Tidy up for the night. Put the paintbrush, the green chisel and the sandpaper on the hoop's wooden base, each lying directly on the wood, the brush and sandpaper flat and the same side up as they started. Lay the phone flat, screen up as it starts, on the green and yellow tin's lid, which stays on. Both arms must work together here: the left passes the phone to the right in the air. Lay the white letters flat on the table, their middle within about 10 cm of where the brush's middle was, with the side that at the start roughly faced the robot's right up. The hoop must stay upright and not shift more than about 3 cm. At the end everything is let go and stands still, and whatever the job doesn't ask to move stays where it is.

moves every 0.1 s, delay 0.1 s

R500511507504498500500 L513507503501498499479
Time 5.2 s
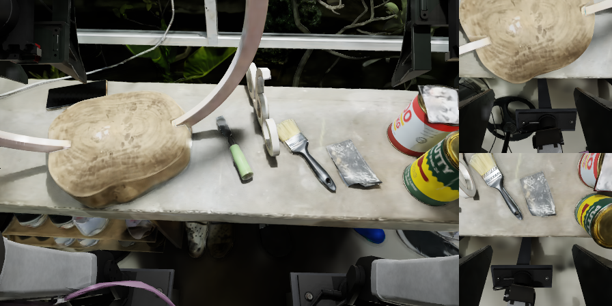C561 R569572320501589546600500498087 L433572323502589545600498498087

R499523513508496500500 L526515506502495498479
R498518508507496500500 L523511504502495498489
R495514504508494500500 L524508500504492497500
R494512509511494500500 L526507502507491497500
R494517510512493501500 L534512502506490497500
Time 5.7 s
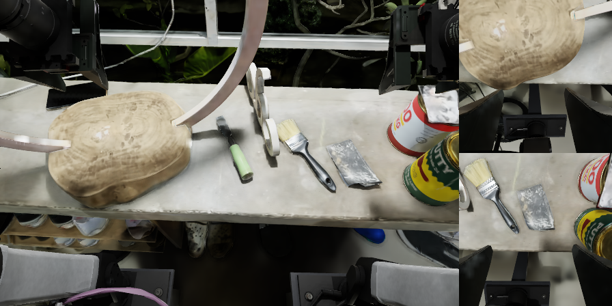C561 R570581326501585552600499501087 L441579326503589545600496501066

R494512505508494501500 L524508501504491497500
R493513505508494501500 L523510501504490497500
R495514509511494501500 L525512503506490497500
R494519509512493501500 L532515503507490497500
R495513505508494501500 L522509501506491497500
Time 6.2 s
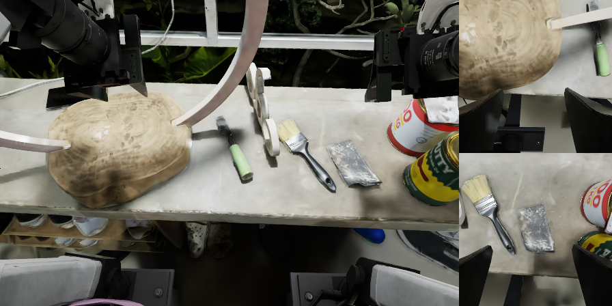C561 R569591330498578562600497507087 L455587328503587548599492508066

R495513504508494501500 L521510501506490497500
R496514508511494501500 L524511503507489497500
R496519508512494501500 L531515502507489496500
R496513504508495501500 L522510501506490497500
R496513503508494501500 L520511501506490497500
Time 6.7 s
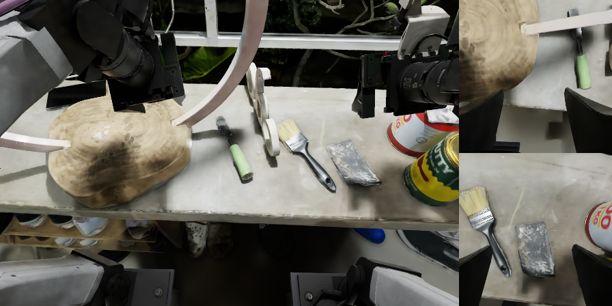C561 R568601334494571570599496513087 L467596329503585553598487516066

R497512507511494501500 L523513504507490497500
R496517507511494501500 L529518503507490496500
R495512503508494501500 L520513502506491497500
R495512502507494501500 L520516502505490498500
R496512505510494500500 L523520504506490498500
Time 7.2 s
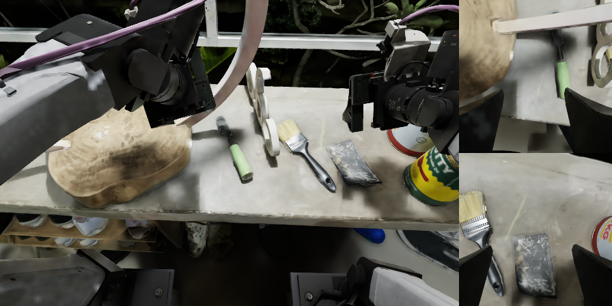C561 R567610336490563577598494518087 L479603329502581559595481523066

R496516505510494500500 L529526504506490498500
R496512501507495501500 L519521502504491499500
R497513501506495501500 L518520502504490499500
R498514503508495501500 L521521504506490498500
R497521503507494501500 L527527503506491498500
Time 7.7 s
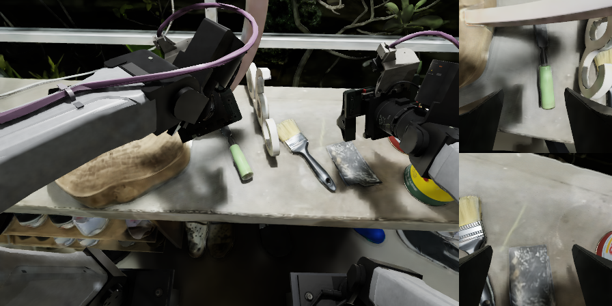C561 R567617339487553584597490521087 L491613330500577564592476530066

R496519500504495502500 L517522501504492499500
R497521499502494503500 L515521501504492500500
R499519500503495502500 L515519503505493500500
R499521499502495502500 L517522503504494501500
R498519498502495502500 L512521502503495501500
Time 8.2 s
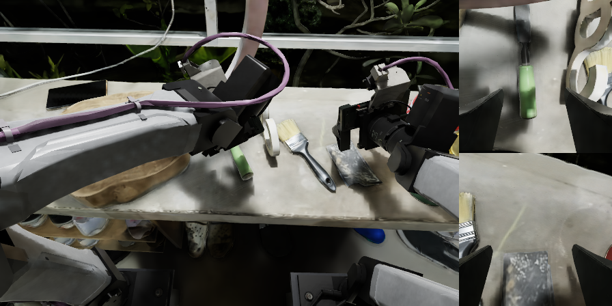C561 R567625339483549586597490524087 L499622330497575566590474534066

R499513499502495502500 L509514502503495501500
R498511499500496503500 L505511502502496502500
R498509499499497503500 L503510502501497502500
R498508499500497502500 L503509503
R499507499500498502500 L504506503502499501500
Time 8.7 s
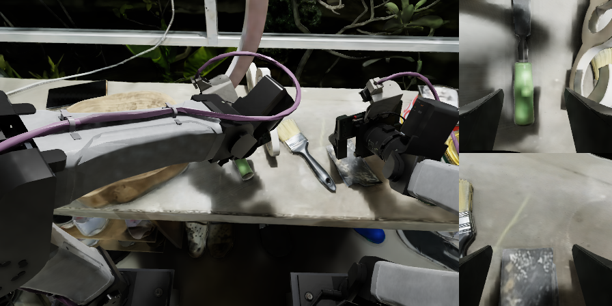C561 R567632338480550584596493527087 L502629329493576565589476538066

R499507499 L503507503502499502500
R499506499499498502500 L502508502501499503500
R500506499499498502500 L502508502501499503500
R500503500 L503505502
L503500503
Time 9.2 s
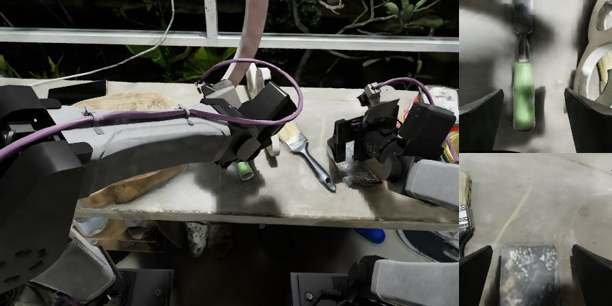C561 R568636337479552583596495528087 L503633329491577564590479539066

R499498501 L503498504
R499498501 L502497504
R499498501 L502497504
L503497504
L502498503
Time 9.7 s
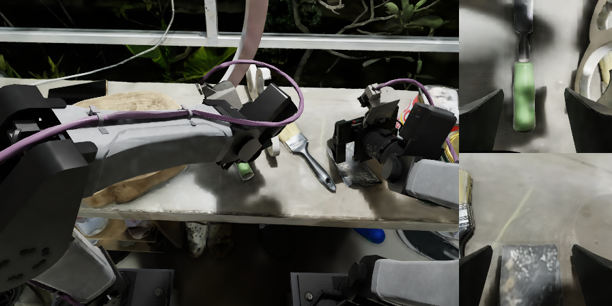C561 R567636337477551583596496529087 L503634329490576564590479539066

L502498503
L502497503
L502497502
L502498501
L502497501
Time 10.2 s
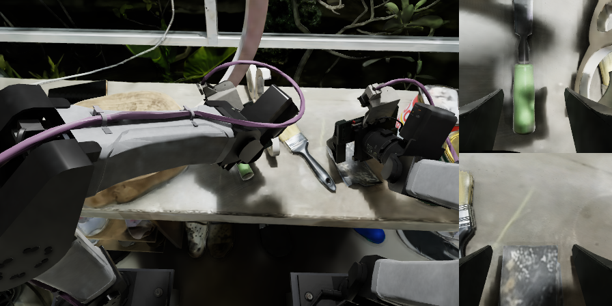C561 R567636338477551583596496529087 L503634329490575565590479539066

L502498501
L502498501
L502498501
L502498501
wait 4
R501508498497501501500 L499508500498502502500
R502515496494502502500 L498516500496502504500
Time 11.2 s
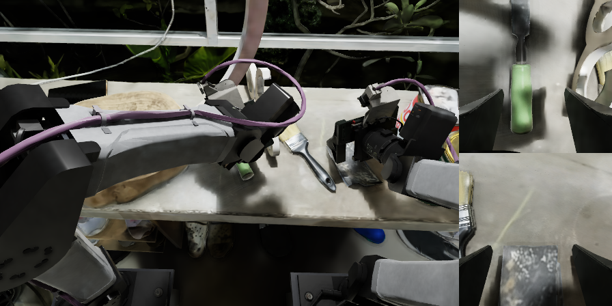C561 R567636337477551583596496529087 L504633330490575565590478539066

R502513497494501502500 L498515500496503504500
R502511497494501502500 L497515499496502504500
R501510498495501502500 L497513499497502503500
R501509499496501501500 L497514498496502503500
R501504501 L496511498497502503500
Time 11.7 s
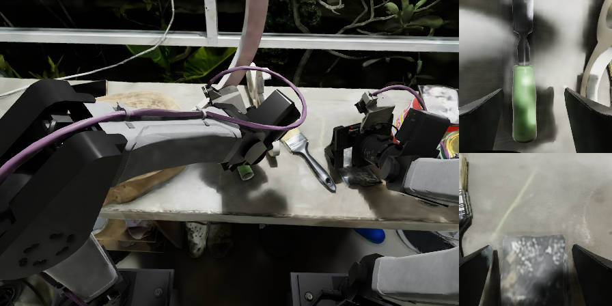C561 R567643335476557578596502528087 L503639330487577563591484538066

R502502501498501500500 L496510497497502502500
R501504501498501500500 L496510497497502502500
R501506500497501501500 L495513496496502503500
R501507500497501501500 L494513495495501504500
R500509499496501501500 L495513495495501503500
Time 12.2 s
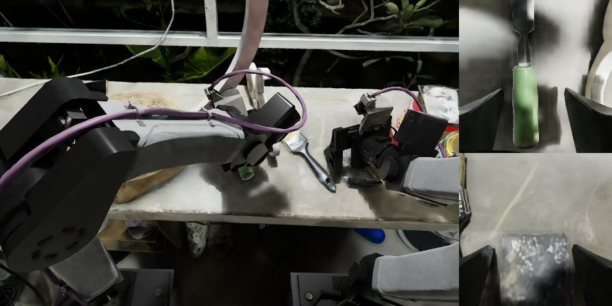C561 R567643335476557578596502529087 L503641330486577562592486538066

R500511497495501502500 L495511496496501503500
R500510497495501502500 L496508496497501502460
R499510496495501502500 L496505497497501501460
R499510495495502502500 L496504497497501501460
R499510495494502502500 L496504497497501501473
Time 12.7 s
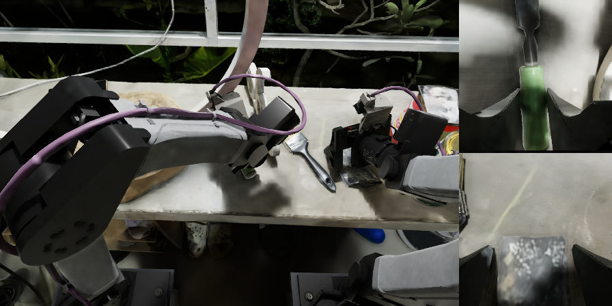C561 R567643336475557578596501529087 L503643329485578561592488538028

R499510495494502502500 L497504497497501501474
R499510495495502502500 L497504497497501501474
R499510495495502502500 L497504497
R499510495494502502500 L497504497
R499510495494502502500 L497504497
R499510495495502502500 L497504497
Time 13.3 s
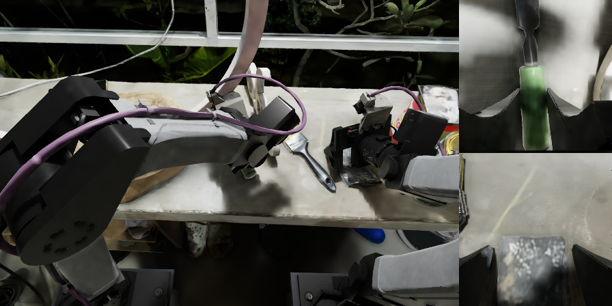C561 R567643336475557578596501529087 L503643329485578561592488537028

R499510495495502502476 L498503498
R499510495494502502476 L498503498
R498510495494502503486 L498503499
R498508496495501503491 L498503499
R498508495495501503491 L498503498
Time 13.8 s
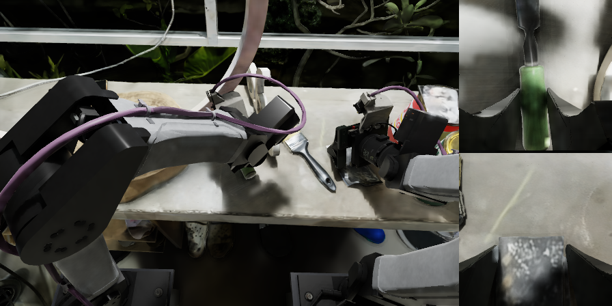C561 R568643336476557578596500529073 L503643329485578561592488537028

R498508495496501503492 L498503498
R498508495496501502490 L498503498
R497509494495501503490 L498503498
R497509494495501503490 L498503498
R498508495496501502490 L498503499
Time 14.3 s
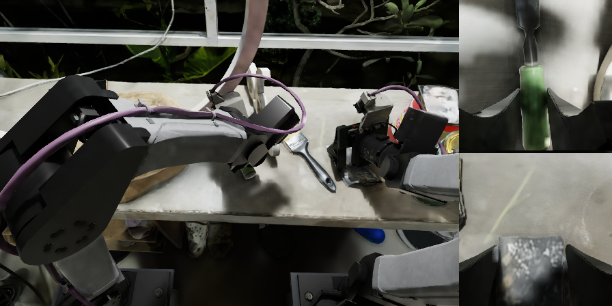C561 R568643336476557578596501529072 L503643329486578560592488537028

R498508495496501502490 L498502499
R497509494495501503490 L498503498
R497509494495501503490 L498503498
R498508495496501502490 L498503499
R498508495496501502490 L500494500501500499490
R497509494495501503490 L501485502503500497490
R497509494495501503490 L503478503505500495490
R498508495496501502490 L504471503506500493490
R498508495496501502490 L507469489504501491490
R497509494495501503490 L507467477502501491490
R497509494495501503490 L509469467501498492490
R498508495495501502490 L514472462501496492490
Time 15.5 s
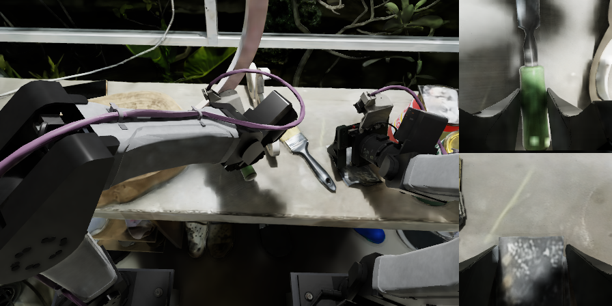C561 R568643336476557578596501529072 L503638324491581557592486536028

R498508495496501502490 L516473462502493492490
R498508495496501502490 L508461467504486493490
R497509494496501503490 L501447473508480493490
R497509494495501503490 L494436493513475491490
R497509494495501503490 L488434510518472490490
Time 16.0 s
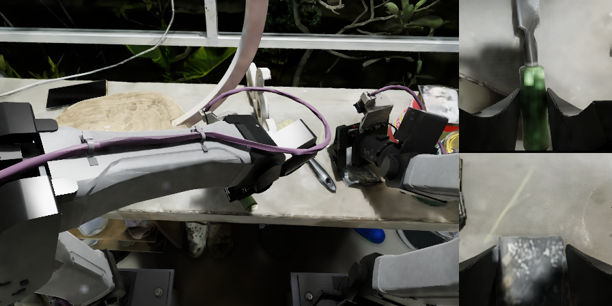C561 R568643336476557578596501529072 L501629303479586546588496548028

R497509494495501503490 L480444523518472491490
R498508495496501502490 L475455531517474493490
R497508495496501502490 L476464532515478494490
R497509494495501503490 L474468533514481496490
R497509494495501503490 L472469534514482497490
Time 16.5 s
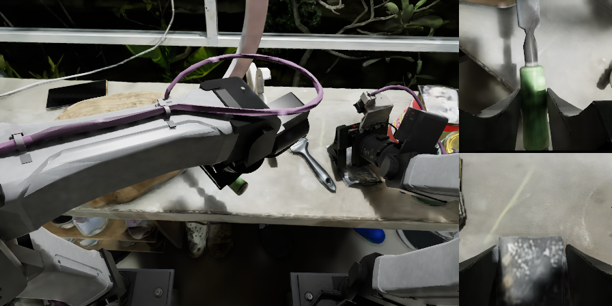C561 R568643336476557578596501529072 L491619308467584543571492570028

R497509494495501502490 L470470535513482498490
R498508495496501502490 L468471537513483498490
R498508495496501502490 L468473538513484499490
R497509494495501503490 L465476538512484500490
R497509494495501503490 L476478528511489501490
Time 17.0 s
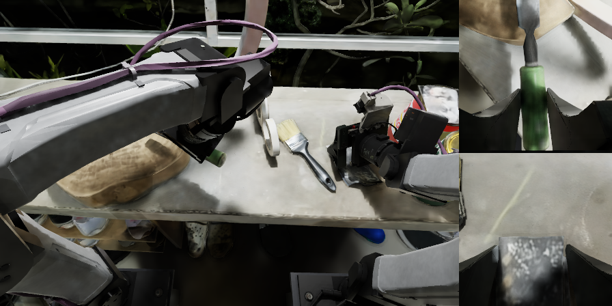C561 R568643336476557578596501529072 L478615319458583537552488585028

R498508495496501502490 L475481528510490502490
R498508495496501502490 L473484530509489503490
R497509494495501503490 L465485536509486503490
R497509494495501503490 L474486529508490504490
R498508495496501502490 L474486529508491504490
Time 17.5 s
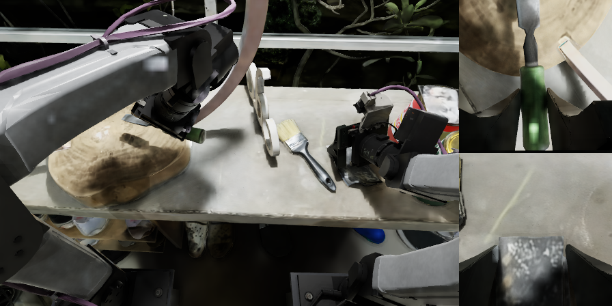C561 R568643336476557578596501529072 L466613328452582530534486593027

R498508495496501502490 L472487532509490504490
R497509494495501503490 L464488536508487504490
R497509494495501503490 L472488528508490504490
R497508495496501502490 L473488529508491505490
R498508495496501502490 L471489532508490504490
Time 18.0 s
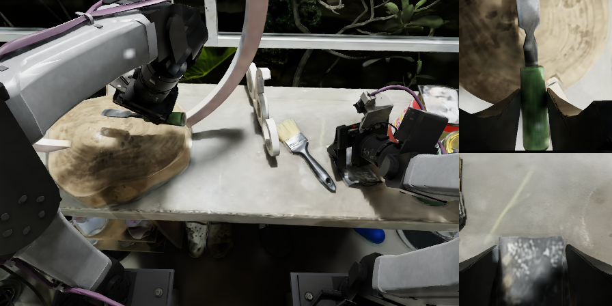C561 R568643336476557578596501529072 L456614336448582523521486597027

R497509494495501503490 L465491537508487505490
R497509494495501503490 L472491529508490505490
R497509494496501502490 L474493529508490505490
R498508495496501502490 L471494532508489505490
R497509494495501503490 L465497536508486505490
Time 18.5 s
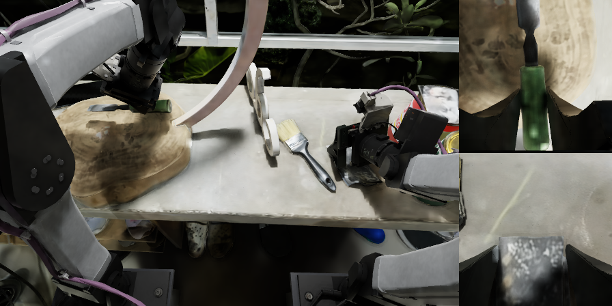C561 R568643336476557578596501529072 L445616346445582514505486599027

R497509494495501503490 L472496527507489505490
R497509494495501503490 L477499523506491506490
R498508495496501502490 L481501521505493506490
R498508495496501502490 L480504521504493506490
R497509494495501503490 L480504518504494506490
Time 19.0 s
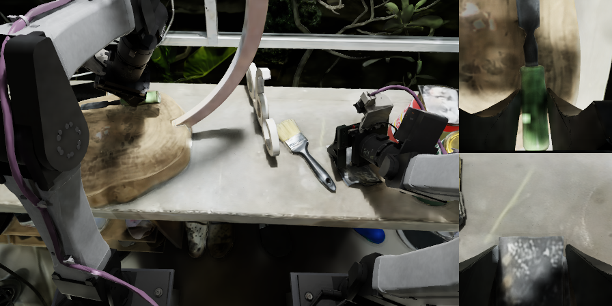C561 R568643336476557578596501529072 L437623353443582506494488599027

R497509494495501503490 L484499516505495506490
R497508495496501502490 L489496513505497506490
R498508495496501502490 L492495511505498506490
R497509494495501503490 L493496510504498506490
R497509494495501503490 L493496509504498506490
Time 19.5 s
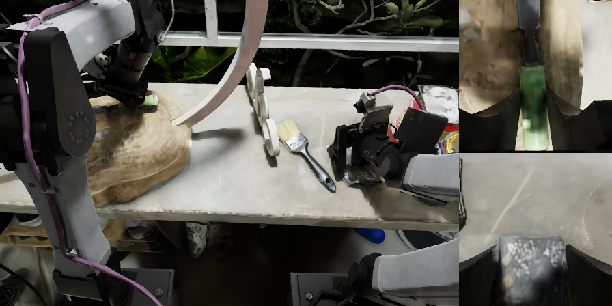C561 R568643336476557578596501529072 L435627354443582502491492599027

R497509494496501502490 L493497510504498506490
R498508495496501502490 L493498509503499506490
R497509494495501503490 L493499509503499506490
R497509494495501503490 L492499508503499506490
R497509494495501503490 L492499507504499506490
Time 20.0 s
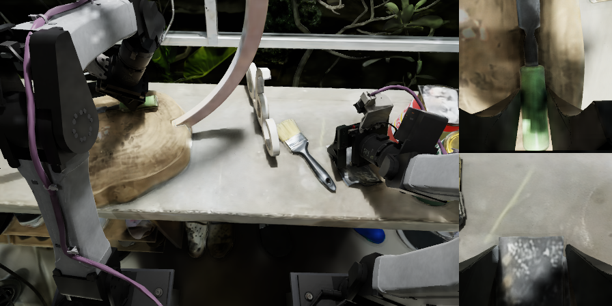C561 R568643336476557578596501529072 L435627355443582501491493599027

R497509494496501502490 L492499507504499506490
R498508495496501502490 L492499507503499506490
R497509494495501503490 L492499507503499506490
R497509494495501503490 L492499507504499506490
R497509494495501503490 L493499507503499506490
R497509494496501502490 L494498504502499505490
R498508495496501502490 L496498501501499503490
R497509494495501503490 L497498501
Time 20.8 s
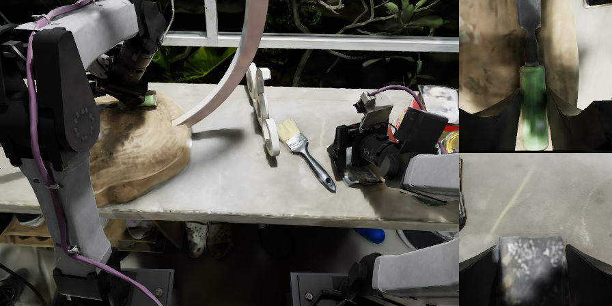C561 R568643336476557578596501529072 L434628356440580502491490599027

R497509494495501503490 L498498501
R497509494495501503490 L499498501
R497508494496501502490 L499498501
R498508495496501502490 L499498501
R497509494495501503490 L500498501
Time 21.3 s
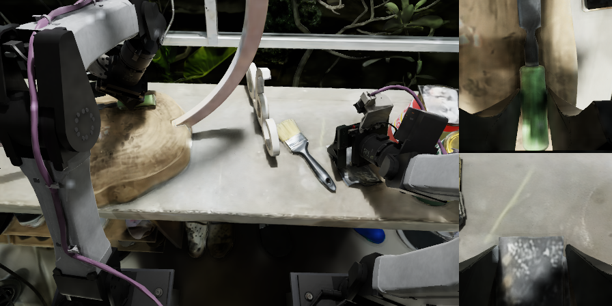C561 R568643336476557578596501529072 L433628356439579502490490599027

R497509494495501503490
R498508495496501502490
R498508495496501502490 L501498500
R497509494495501503490
R497509494495501503490 L501498500501500500520
R497508495496501502490 L501498500501500500520
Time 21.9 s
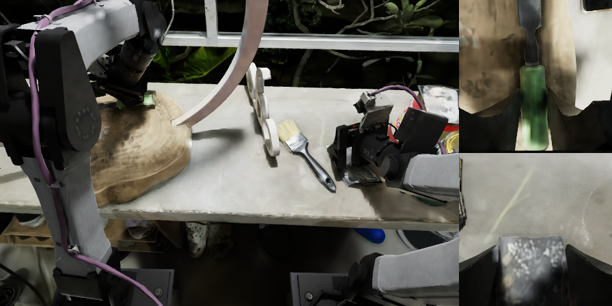C561 R568643336476557578596501529072 L433628356438578502490490599028

R498508495496501502490 L501499500500500499517
R497509494495501503490 L503500499
R497509494495501503490 L503500500
R497509494496501502490 L503500500
R498508495496501502490 L503500500
R499498497499501501490 L503493500502501498500
R500486501503501500490 L503486501504501498500
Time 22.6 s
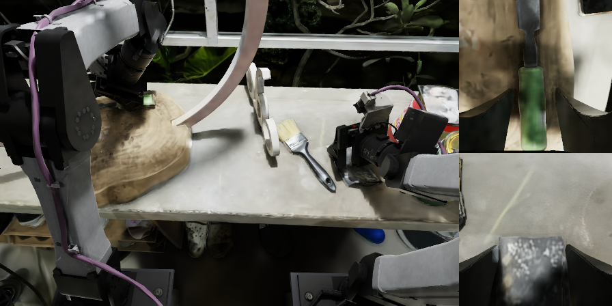C561 R568643336476557578596501529072 L433627357438578502490489599046

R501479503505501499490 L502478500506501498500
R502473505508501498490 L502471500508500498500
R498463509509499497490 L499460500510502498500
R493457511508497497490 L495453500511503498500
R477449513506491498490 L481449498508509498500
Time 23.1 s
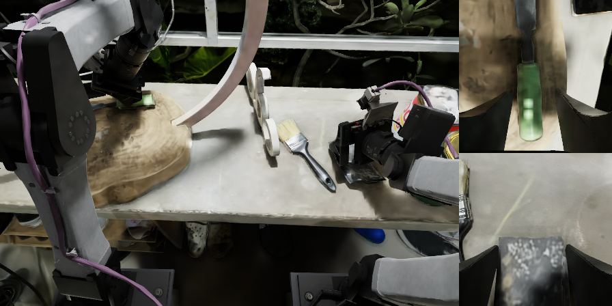C561 R567638335476556579596500529072 L433620357439579508490482598046

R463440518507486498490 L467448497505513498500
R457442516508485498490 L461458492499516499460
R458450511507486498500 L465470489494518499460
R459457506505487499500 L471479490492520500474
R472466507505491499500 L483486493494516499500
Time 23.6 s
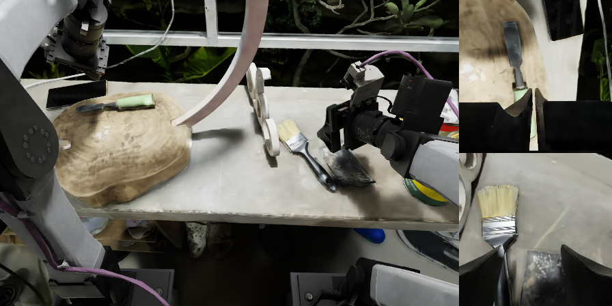C561 R551624336462557572589501546062 L418607357442580518503481598000

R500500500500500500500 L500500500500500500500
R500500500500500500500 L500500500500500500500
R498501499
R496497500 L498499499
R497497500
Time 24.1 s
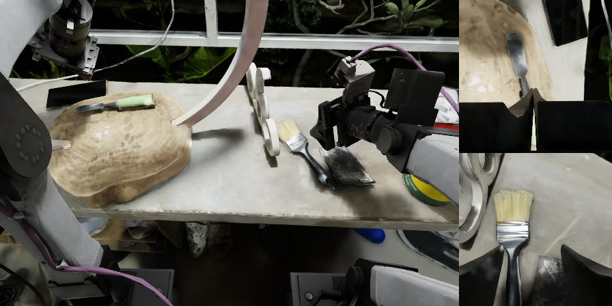C561 R550623337460557572588501548062 L416607356444581518506483598000

R507499502505502499525 L488500497497503498500
R518502505508506499525 L476501493494504495500
R526510505510509499514 L464502490491506493500
R530516503509510499500 L461504487489508491500
R525519500506509500500 L468507487488510491500
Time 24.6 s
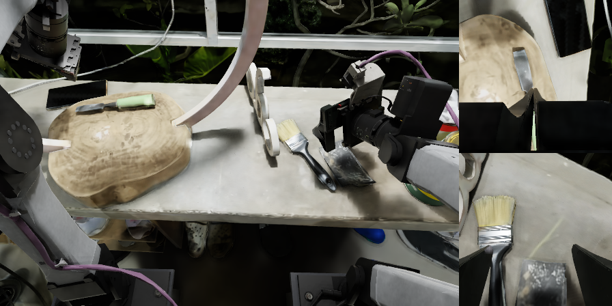C561 R556625340466550580591494542086 L407606354447583515506486599000

R515520497500506501500 L473508488490511491500
R506518496497504501500 L478507489491510491500
R503515497497502501500 L481507489492509492500
R503511498498502501500 L484506492494508493500
R503507498 L490505494495507494500
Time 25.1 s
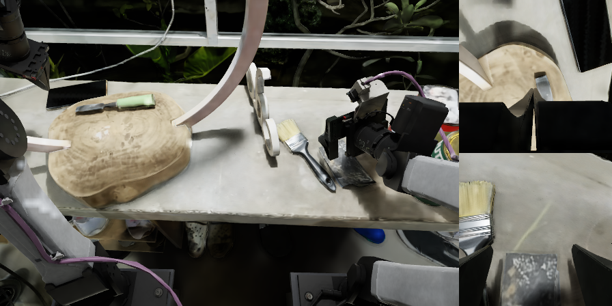C561 R561634339471550581593495536086 L393608349457590508513497599000

R502503499 L492504495496506495500
L493504496497505496500
L493504495497504496500
R501498500 L493504495497504496500
R502498500 L493504495497504497500
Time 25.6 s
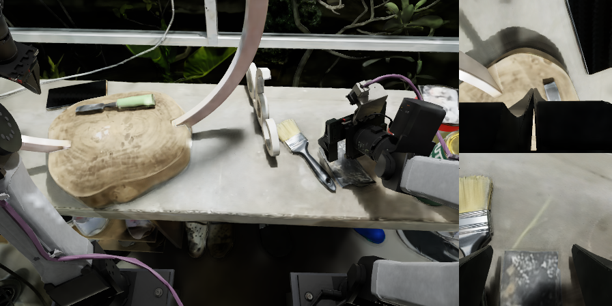C561 R561635339471551581593496536086 L390608348461592507517499599000

R501498500 L493504495497503497500
R501498500 L494504495497503497500
R501498500 L496504497498502497500
R501498501 L499503498499502497500
R501497501 L501503498
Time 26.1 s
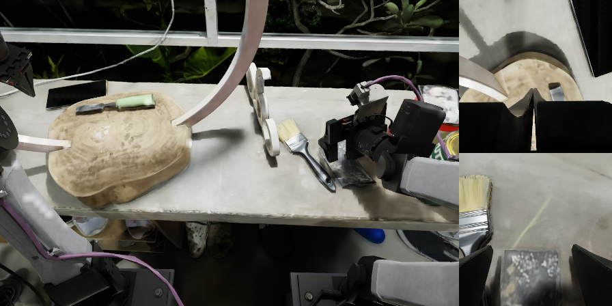C561 R561635338471551581594496535086 L387609347462592507519501598000

R501498501 L501502498
R500498501 L501502498
R500498501 L500502498
R500498500 L500502498
R500498500 L500502499
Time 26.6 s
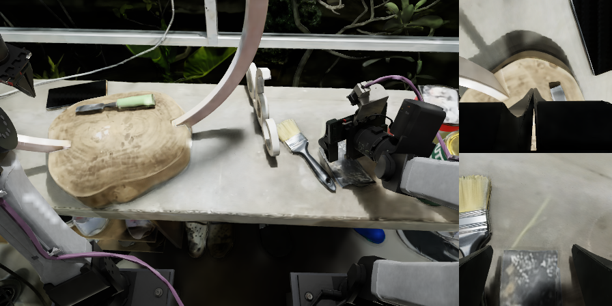C561 R562635338472551582594496535086 L387609347464593507520500598000

L501502499
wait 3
R501508498497502501500
R502516496494503502500
R502516496494503502500
R501520494492502502500
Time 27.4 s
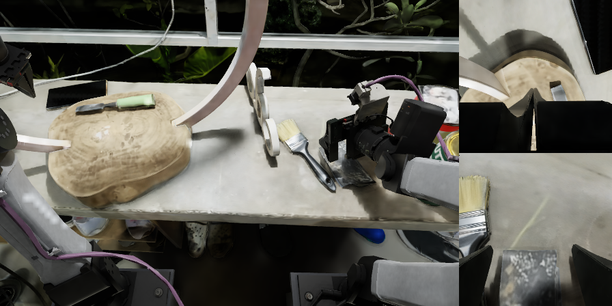C561 R562635338473551581594496534086 L387609347464593507520500598000

R500520494492502502500
R500521494492502503500
R500518495493501502500
R499516495494501502500
R499515495494500502500
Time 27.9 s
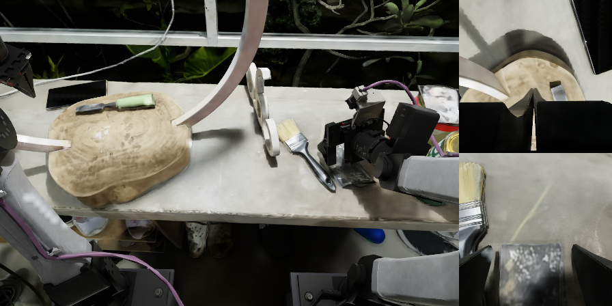C561 R562640337473556579595500532086 L387609347464593507520500598000

R499516494494500502500
R499515495494500502500
R498515495494500502500
R498515495495500502500
R498513495495500502500
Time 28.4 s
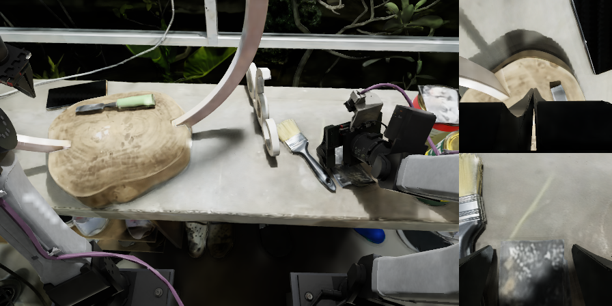C561 R562643336473558577595502532086 L387609347464593507520500598000

R499510496496500501500
R499510496496500501500
R499510496496500501500
R498510496496500501500
R499510496496500501500
R499510496496500501500
R499509496496500501500
R498509496497500500500
R498510496498500498500
R498510495497500498500
R498510494497500498500
R498509494497500499500
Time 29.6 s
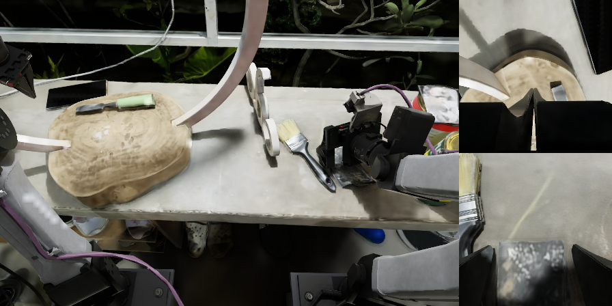C561 R562643337473557577595501532086 L388609346464593507520501598000

R498509494496500499500
R498509494496500499500
R498509494497500499500
R499508495497501499500
R498508494497501500500
R498508494496501500475
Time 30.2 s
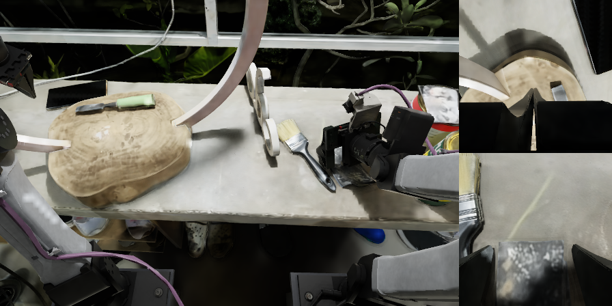C561 R562643337474558577595500532086 L388609346464593507520501598000

R498509494496501500475
R498508494497500500485
R498508494497500500490
R498508494496500500490
R498509494496500500490
R498508494497500500490
R498508494497500500490
R498509494496500500490
R498508494496500500490
R498508495497500500490
R498508495497500500490
R498508494496500500490
R498509494496500500490
R499502497499500499490
R500496499501500499490
R500492500502500498490
R500487501504500498490
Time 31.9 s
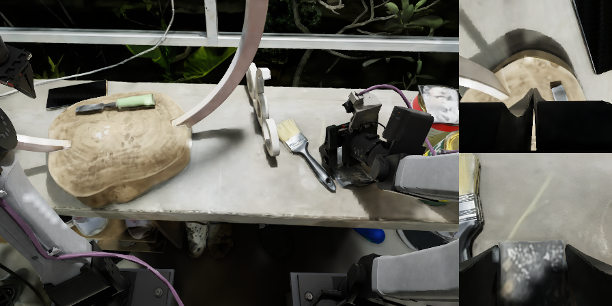C561 R562643336474558578595500531072 L388609346464593507520501598000

R500482503506500497490
R500477506508499497490
R499478507507498498490
R498482507506498499490
R497486506504498499490
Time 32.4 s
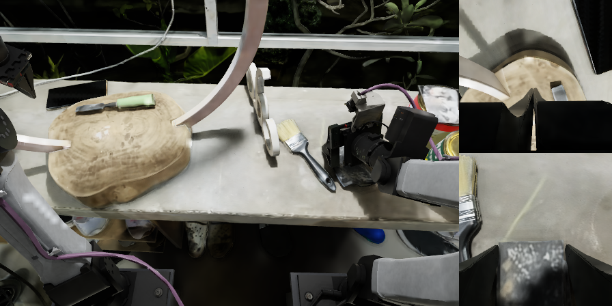C561 R564641336478556580596497529072 L388609346464593507520501598000

R497487506505498499490
R497486506505498499490
R497486507505498499490
R497488506504498500490
R498492505503498500490
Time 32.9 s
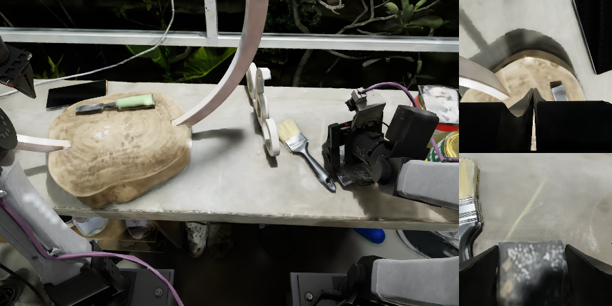C561 R563639336478555580595496529072 L388609346464593507520501598000

R499493504
R499494504
R499494504
R499496504
R500496504
